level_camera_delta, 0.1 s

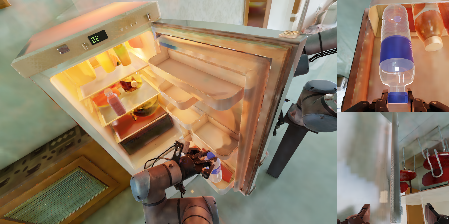R 234 568 363, -24 50 -83, 96 0 -28, 88. L 28 579 305, 75 47 47, -54 1 84, 32. Camera 808, -18 68 71, 97 25 0

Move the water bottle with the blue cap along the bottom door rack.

R500500500500500500499 L486472491503500497469
